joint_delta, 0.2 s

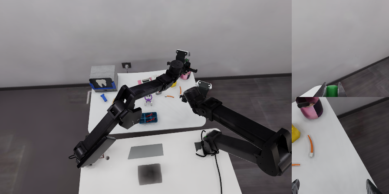R joints 29 56 28 -30 35 44, 248 -282 168, 63 -29 -72, -43 -90 -2, 76. L joints -53 152 128 14 -14 -14, 462 -267 222, 75 -63 -20, -60 -77 22, 12. Camera -115 12 931, 46 -3 -89, -10 -100 -2

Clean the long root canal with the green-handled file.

R501504503504517503502 L499581524674553667488
